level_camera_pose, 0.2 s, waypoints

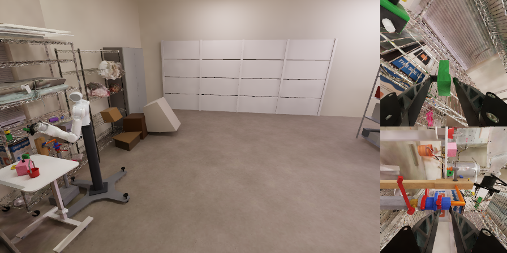R -1589 1066 2275, -47 0 -88, -1 -100 0, 23. L -1789 816 2051, -90 25 36, 5 -76 65, 50. Camera 1026, 0 35 94, 100 0 0
R103766819453500412499400500023 L053704763410525536505424565050

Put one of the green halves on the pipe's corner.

R103766819453500412499400500024 L052704763410526536505424565046
